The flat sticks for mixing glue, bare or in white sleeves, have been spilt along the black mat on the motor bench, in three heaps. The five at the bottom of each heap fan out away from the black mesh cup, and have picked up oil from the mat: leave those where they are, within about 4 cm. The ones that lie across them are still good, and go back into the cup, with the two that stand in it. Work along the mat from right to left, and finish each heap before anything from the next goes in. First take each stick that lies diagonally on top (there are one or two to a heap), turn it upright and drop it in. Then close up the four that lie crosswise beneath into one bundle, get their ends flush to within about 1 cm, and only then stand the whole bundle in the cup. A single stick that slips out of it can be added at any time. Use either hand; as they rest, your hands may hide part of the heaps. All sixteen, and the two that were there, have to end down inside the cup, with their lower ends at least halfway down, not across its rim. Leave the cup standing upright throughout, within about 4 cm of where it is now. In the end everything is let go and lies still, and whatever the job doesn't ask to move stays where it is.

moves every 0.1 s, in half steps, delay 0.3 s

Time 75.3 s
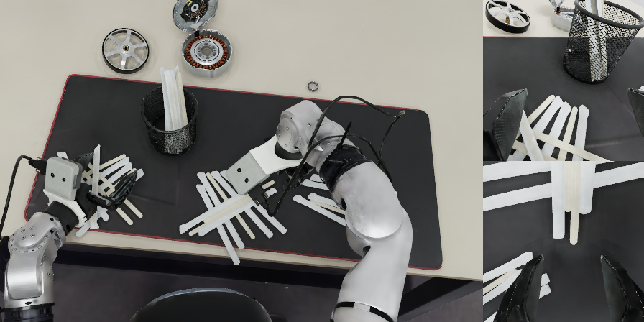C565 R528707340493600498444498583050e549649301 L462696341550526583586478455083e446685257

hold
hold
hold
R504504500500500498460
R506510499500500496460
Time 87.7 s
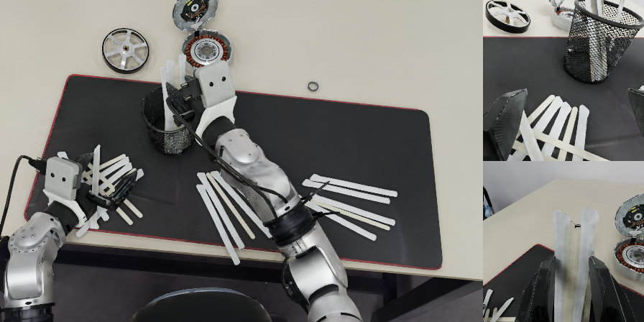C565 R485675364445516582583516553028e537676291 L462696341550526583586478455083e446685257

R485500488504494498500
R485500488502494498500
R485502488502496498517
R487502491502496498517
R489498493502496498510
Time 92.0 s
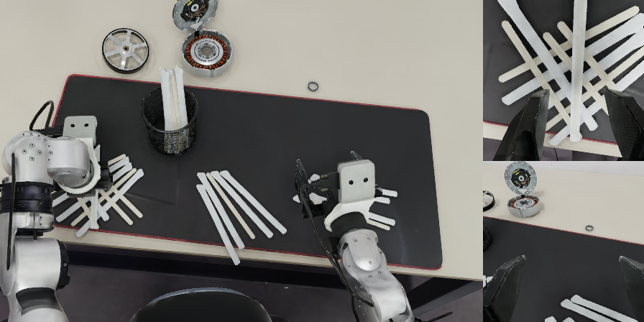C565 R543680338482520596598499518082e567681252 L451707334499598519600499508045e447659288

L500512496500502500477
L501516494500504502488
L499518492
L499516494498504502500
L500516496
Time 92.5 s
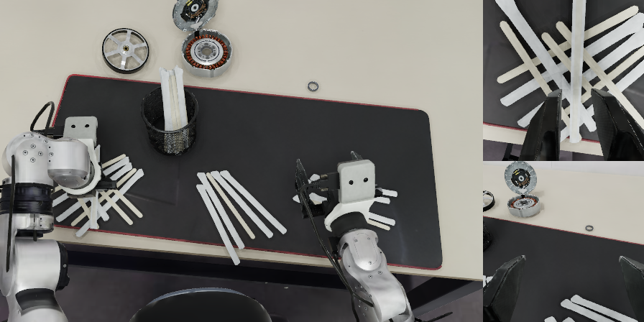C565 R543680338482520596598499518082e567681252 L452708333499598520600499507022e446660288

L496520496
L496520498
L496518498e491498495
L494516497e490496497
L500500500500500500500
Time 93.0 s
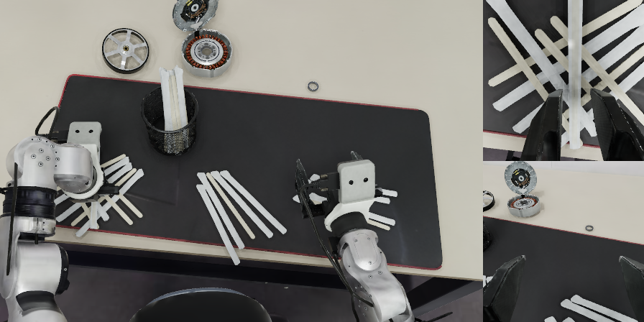C565 R543680338482520596598499518082e567681252 L452711333500598519600499505022e446661287

L500500500
hold
hold
L500506498500500500484
L500508498500500500484
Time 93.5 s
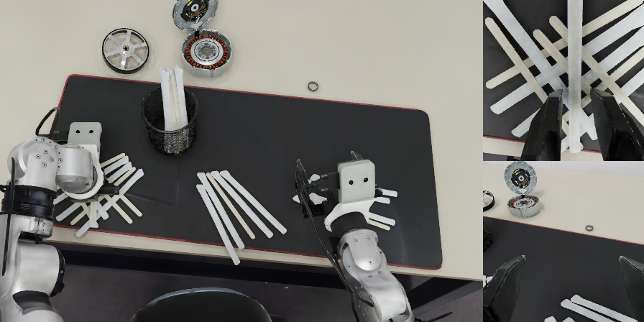C565 R543680338482520596598499518082e567681252 L452711334499598520600500505022e445660287

L498508498500500500494
L498508498
L498476498
L498446496
L504452496
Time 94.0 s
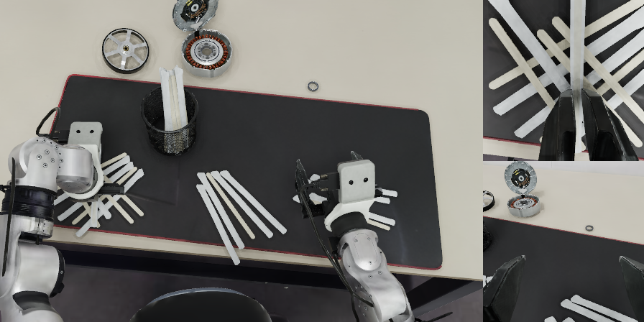C565 R543680338482520596598499518082e567681252 L452711334499598521600500504007e445659287

L506478497499500494500
hold
hold
hold
hold
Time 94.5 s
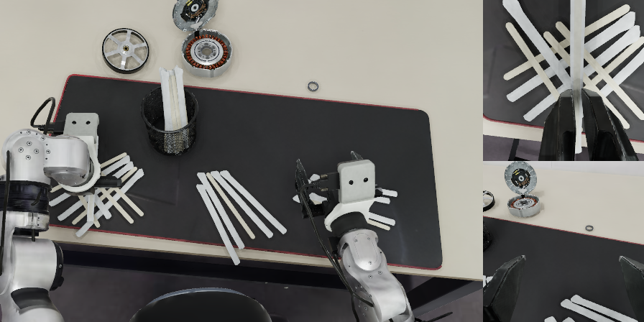C565 R543680338482520596598499518082e567681252 L452704334500598521600499504007e445658288

L511480509521502496500
L524458521543506493500
L537434532562510487500
L534420538568510487500
L532420536568510489500
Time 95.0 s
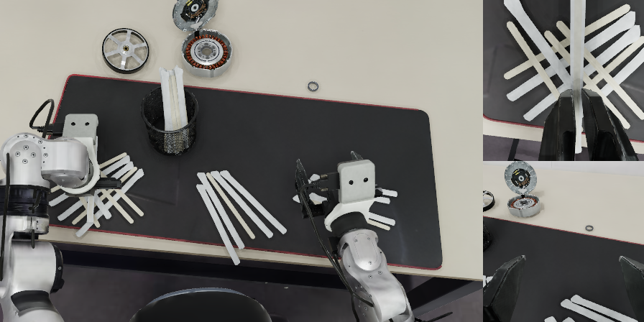C565 R543680338482520596598499518082e567681252 L454703334502596529600497503007e445662286

L530426534565510491500e490532467
L525430531563508493500e478524463
L525432531561506495500
L539434530561510491500
L529434529561508493500
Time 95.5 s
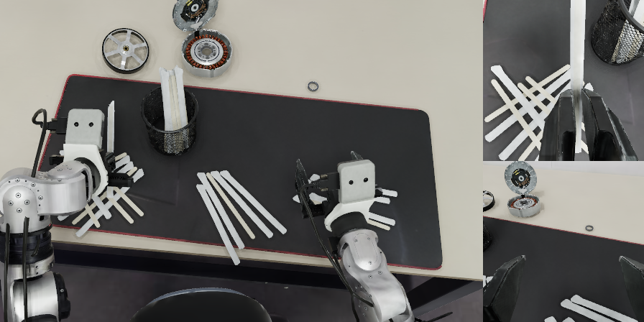C565 R543680338482520596598499518082e567681252 L460687342513571569599489493007e445672278

L529432527561508493500
L529428527563508491500
L533430530563508491500
L534432534563508493500
L542450543549506495500
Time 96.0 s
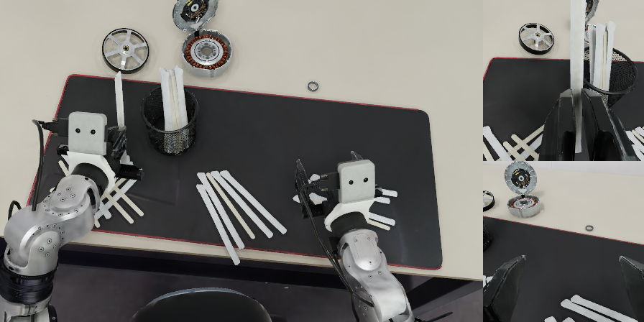C565 R543680338482520596598499518082e567681252 L468674348523534591597487480007e443677272

L541474551534502498500
L542500557518500500500
L540514559508500501500
L532536542
L523550527
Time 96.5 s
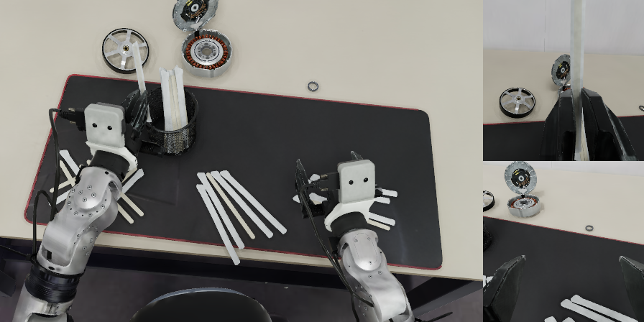C565 R543680338482520596598499518082e567681252 L477664358528501596596489473007e447679272

L516562504
L511568491
L508564483
L510552483
L509528489504502502520
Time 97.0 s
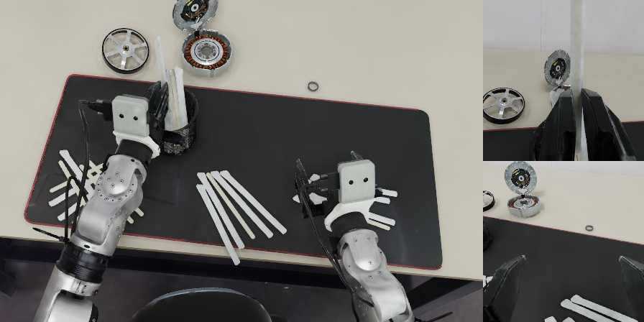C565 R543680338482520596598499518082e567681252 L481675363527503596596489473007e453680275

L509510493504502502520
L509502495504502502512
L509500495
L511502495
L511502495
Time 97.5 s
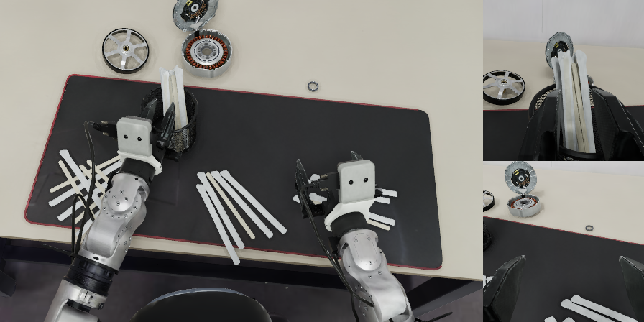C565 R543680338482520596598499518082e567681252 L481682362527501596596490474026e454683272

L506500497
L504498498
hold
hold
hold
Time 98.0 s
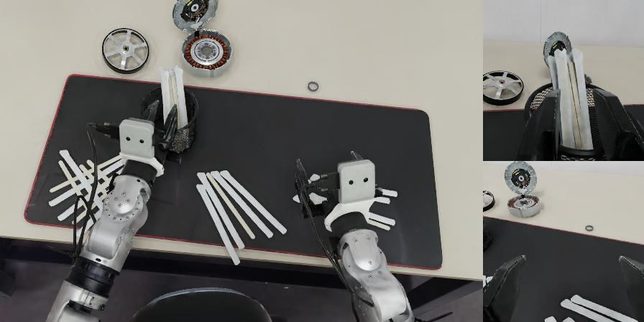C565 R543680338482520596598499518082e567681252 L482682361527501596596491473026e453683270

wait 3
L490490467498502502500
L479482435
L476482427496518520540
L479486439496532534540
L475504457490548555540
L476520465487556567522
L469530472484560575509
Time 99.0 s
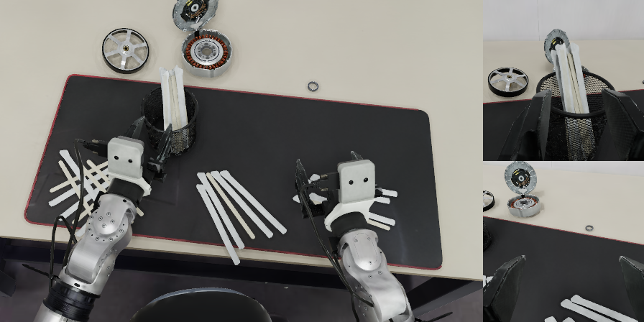C565 R543680338482520596598499518082e567681252 L478680350535506593593503464060e445681264

L467536472483560577500
L456540475483558579500
L455538475483558581500
L450538476483556581500
L446540476485556583500
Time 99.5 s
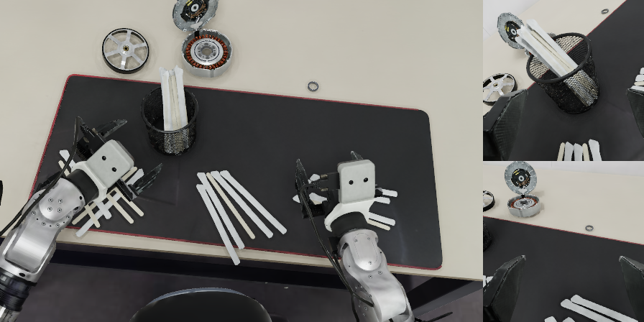C565 R543680338482520596598499518082e567681252 L474685342562543566552540425082e431667267

L442540475485556583500
L438538475485556583500
L438534477485556583500
L440532477485558583500
L440530479487556581500
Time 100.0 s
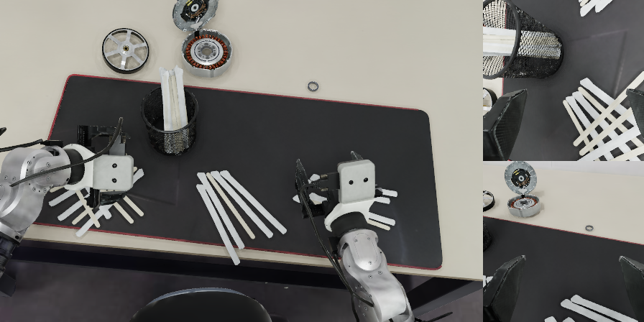C565 R543680338482520596598499518082e567681252 L466693335545584531482543411082e430655276

L442530479487554577500
L453538485491540559500
L463544492493526544500
L474526501497510524500
L481508506501500510500
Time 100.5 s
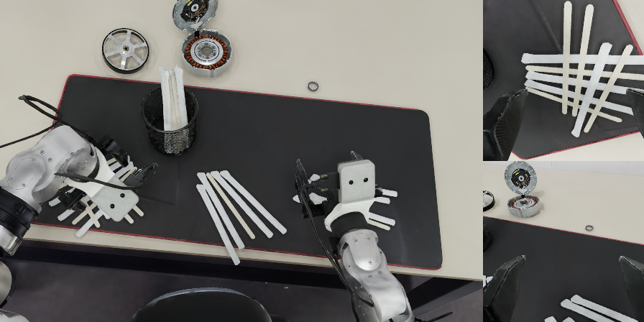C565 R543680338482520596598499518082e567681252 L457702329500599511427507432082e435650283

L485496508504494502500
L491492509504494498500
L489492507502492498500
L491494507502492498500
L493494507502494498500
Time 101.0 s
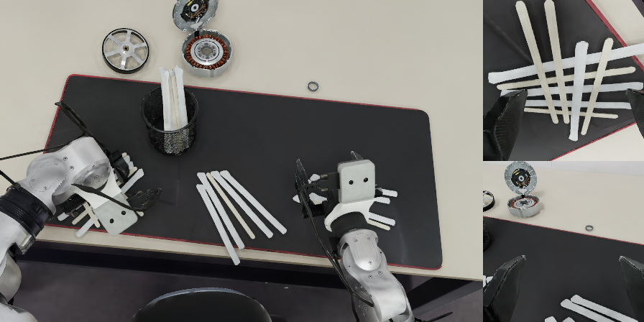C565 R543680338482520596598499518082e567681252 L454706328489599509422497438082e437651284

L495494506
L498496504
hold
hold
hold
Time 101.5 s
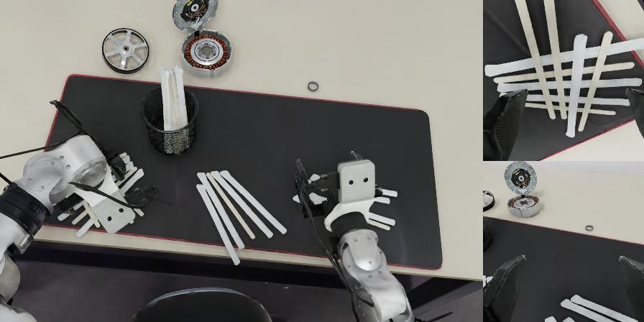C565 R543680338482520596598499518082e567681252 L453705329489599510423498436082e436651284

hold
L500502504500500500489
L497506510500500500489
L495508511500500500494
L493510511
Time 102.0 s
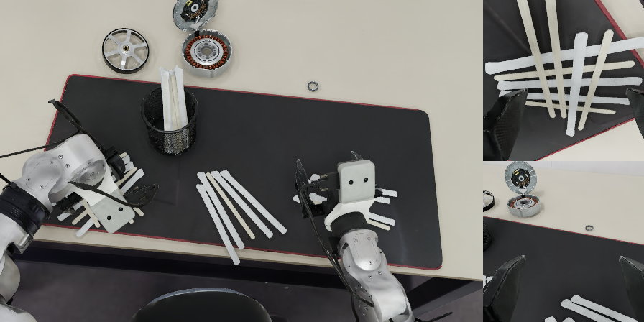C565 R543680338482520596598499518082e567681252 L453705329489599510424499435077e437651284

L491512511
L491512513
L491510509
L492514503
L494516499
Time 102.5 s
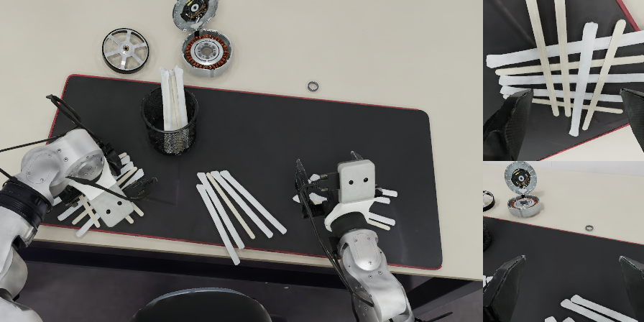C565 R543680338482520596598499518082e567681252 L452707332491599511424500435072e439651286

L498520498
L498524496
L496524496
L496520496
L496516496
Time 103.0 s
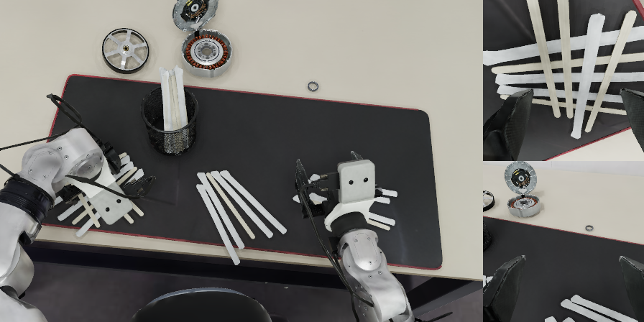C565 R543680338482520596598499518082e567681252 L452709333491599511424500435072e440652286

L496516496
L496516496
L496516496
L496516496
L497518494
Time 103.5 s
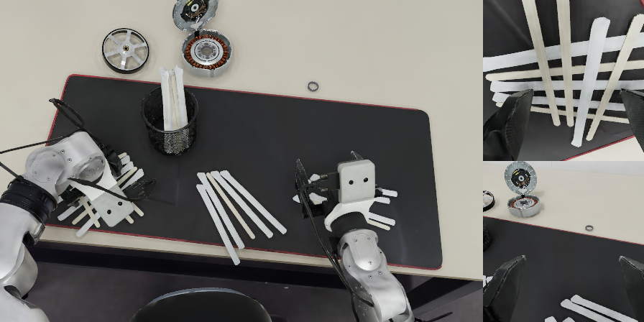C565 R543680338482520596598499518082e567681252 L452711333491599511424500435072e441653287

L500500500500500500500
hold
hold
L498502498
L498504498498500502460
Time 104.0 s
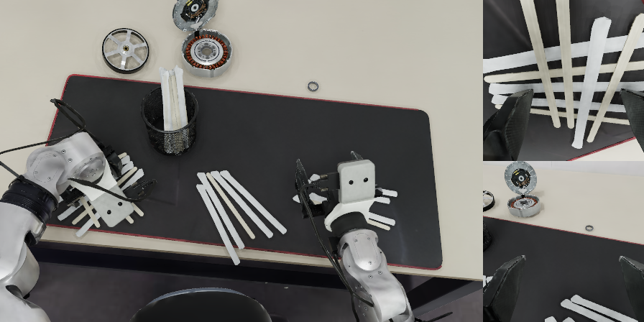C565 R543680338482520596598499518082e567681252 L452712334491599511424501435072e441653287

L498504498498500502460
L500502498500500500467
L504502498500502500486
L502502498500502500495
hold
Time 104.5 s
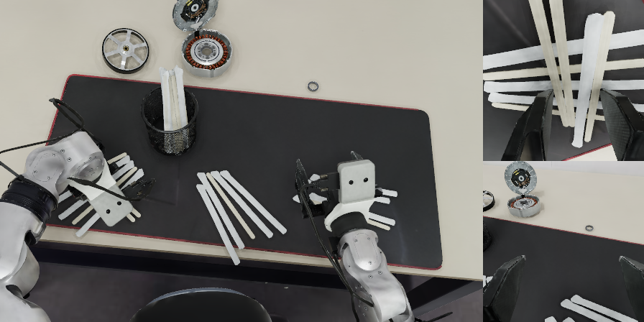C565 R543680338482520596598499518082e567681252 L451712334490599511425500434029e441653287

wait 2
L500496498
L500490498
L507492491
L509494487
L509496491500498498512
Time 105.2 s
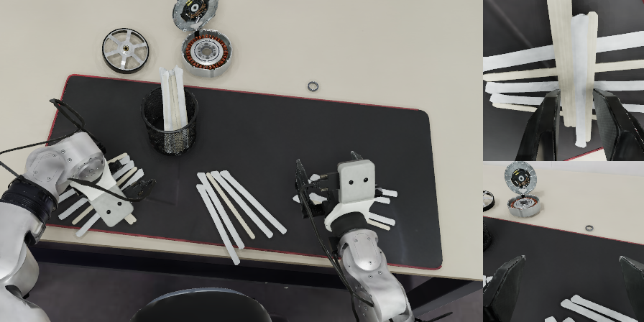C565 R543680338482520596598499518082e567681252 L452712333491599511424500436026e441653287

L506494499502498498512
L502494502502498498507
L502494502
L500496502
L498496502
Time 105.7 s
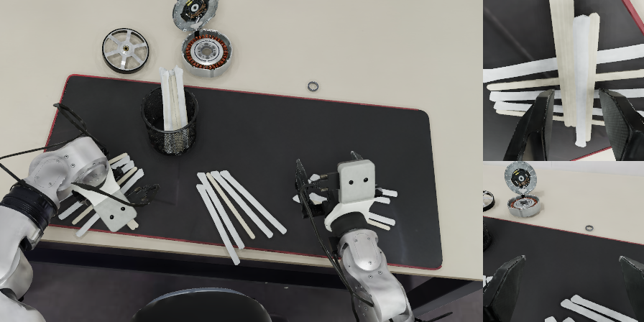C565 R543680338482520596598499518082e567681252 L453711331491599511423500436037e439653286

L500488500500498500513
L504482496500498500513
L525482475500500498506
L541484458
L552488449
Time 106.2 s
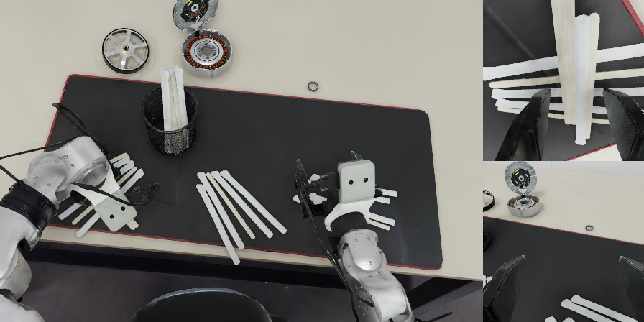C565 R543680338482520596598499518082e567681252 L453710331490599511424500435049e438653285

L538492468
L531494473
L525494475
L525494473e496488500
L521494478e498484502
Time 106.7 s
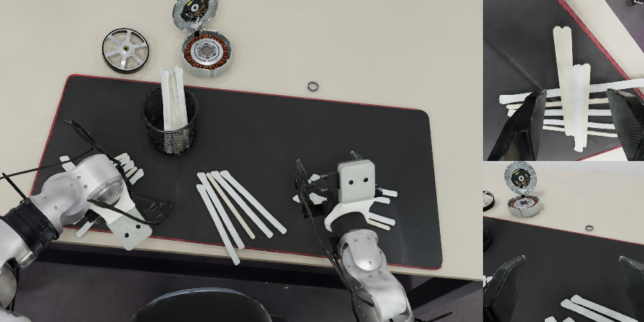C565 R543680338482520596598499518082e567681252 L461708323491599511424500435049e435653282

L517500478
L516504482
L513500487
L511500487
L512500485e502488504
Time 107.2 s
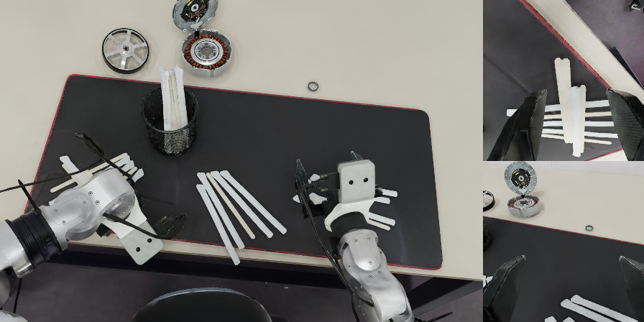C565 R543680338482520596598499518082e567681252 L465707318491599511424501435049e434651282

L512500485e501484506
L507502489
L503504494
hold
hold
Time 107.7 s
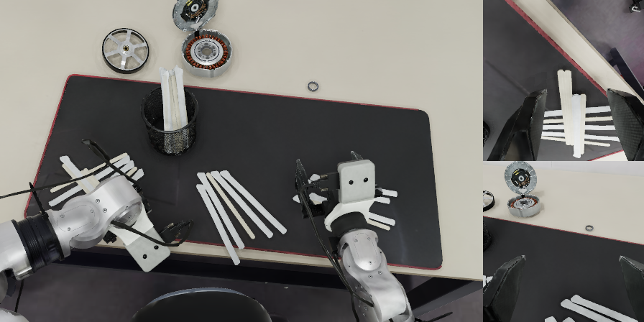C565 R543680338482520596598499518082e567681252 L467706315491599511424500435049e434650282

hold
L506502501502498502460
L512502501500496502460
L516502502500494502471
L516502502502494502490
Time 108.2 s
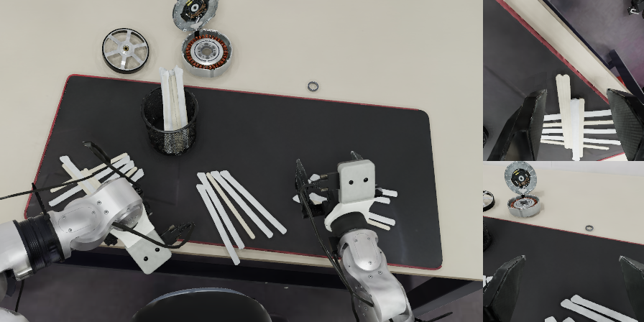C565 R543680338482520596598499518082e567681252 L467707315491599511424500434035e435650283

L514504502502494504500
L512504503502494504500e516488516
L508508501e513486513
L502516498
L501522494
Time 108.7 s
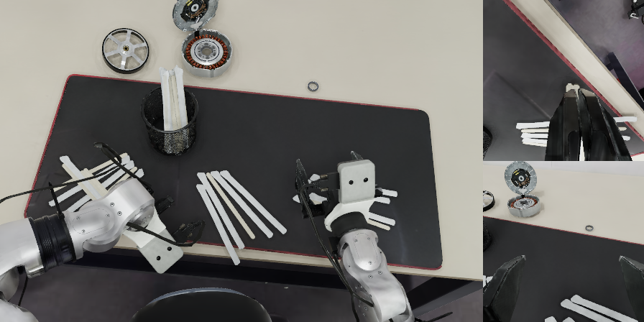C565 R543680338482520596598499518082e567681252 L471707315489599511427499432002e437651285

L502520498
L500520500
L500514500
L500510502
L500510502
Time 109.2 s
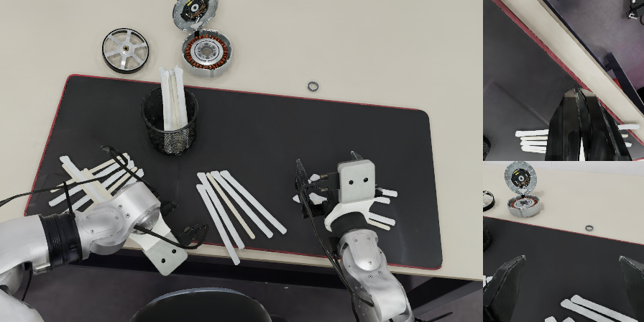C565 R543680338482520596598499518082e567681252 L472710314489599510427498431002e439650286

L500512502
L500512502e504496504
L502510500e504496504
L500512498
L500514496
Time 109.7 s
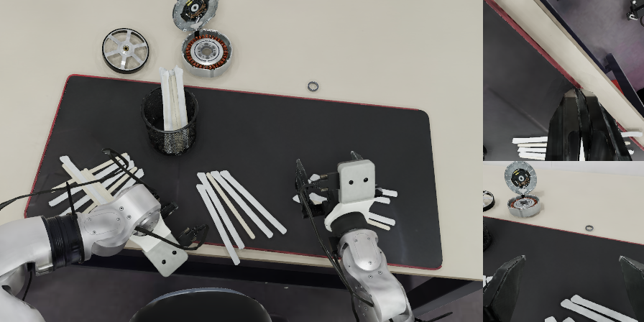C565 R543680338482520596598499518082e567681252 L471712315489599511427499431002e439651286

L500500500
hold
hold
hold
hold
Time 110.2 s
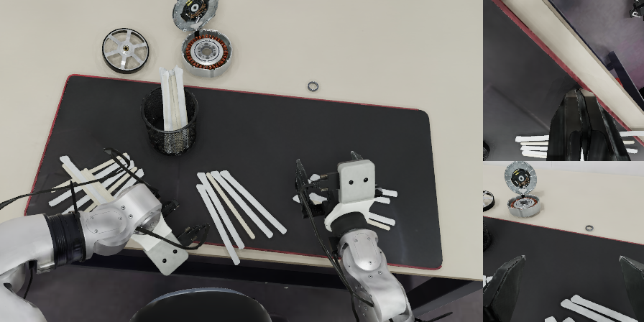C565 R543680338482520596598499518082e567681252 L472712316489599511428499431001e439650286

L491502507
L480502516
L473502521
L473502523
L475502523
L473504525
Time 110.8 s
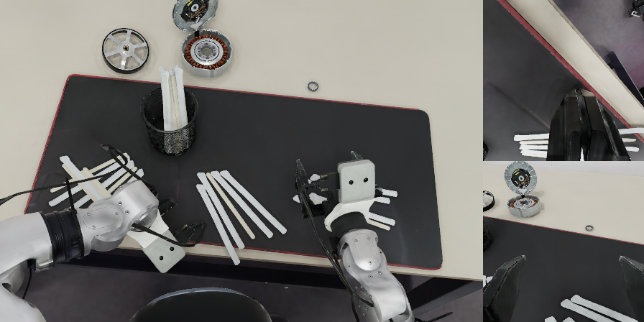C565 R543680338482520596598499518082e567681252 L469712318489599511427499432001e439649286

L480504516
L489504507
L496492498
L499480494
L481474506502500500540
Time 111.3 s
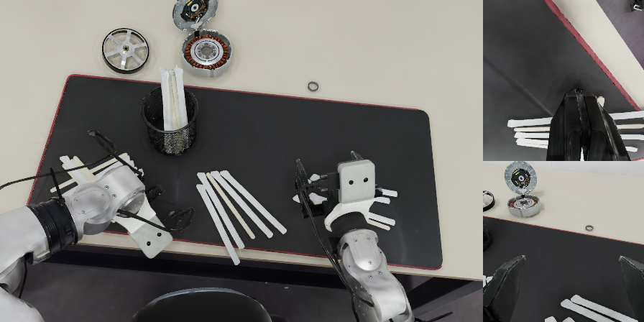C565 R543680338482520596598499518082e567681252 L466712322489599511427499432001e438648286

L468472519504502500540
L474482517504502500532
L489490511502500500513
L500496504
L500496504
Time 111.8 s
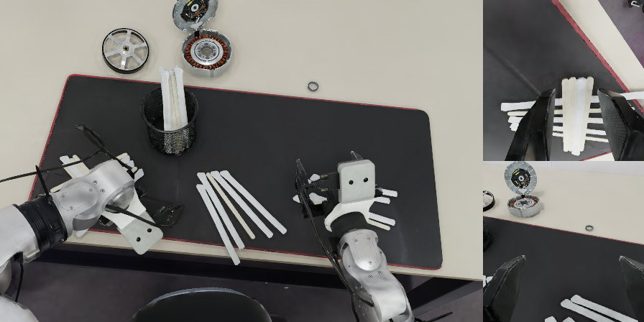C565 R543680338482520596598499518082e567681252 L461708323487599511427498431043e437646285

L502496504
L502496504
L502496504
hold
hold
hold
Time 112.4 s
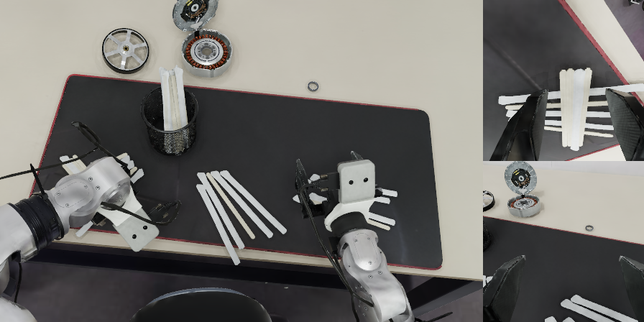C565 R543680338482520596598499518082e567681252 L461708323488599511427499432047e437646285

hold
L498506502500502500495
L496510502500502500495
L494516501
L494518499
L494520499
L496520498
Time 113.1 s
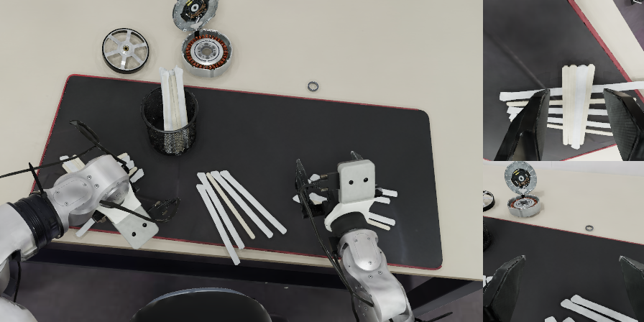C565 R543680338482520596598499518082e567681252 L460708324488599512428500431043e437646285

L496518496
L496516496
L498514498
L498514498
L496516496
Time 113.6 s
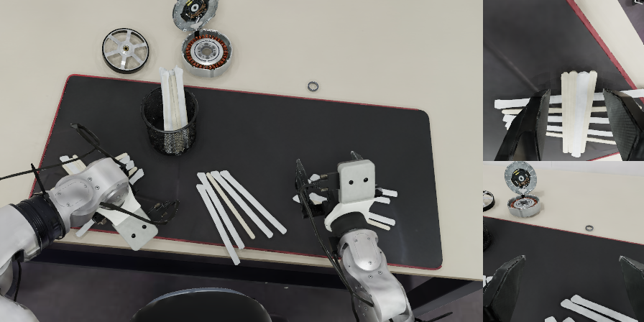C565 R543680338482520596598499518082e567681252 L460711324489599512427500431043e437647285

L496516496
L500500500500500500500
hold
hold
hold
